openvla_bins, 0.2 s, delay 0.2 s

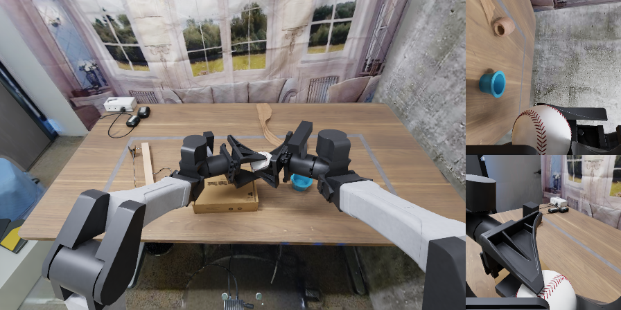R 89 31 631, -82 -22 52, 53 -63 57, 69. L 75 36 617, 91 -20 37, 12 -73 -68, 74. Camera 670, -2 -68 -73

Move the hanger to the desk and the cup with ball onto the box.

128 128 128 128 128 128 203 128 128 128 128 128 128 253
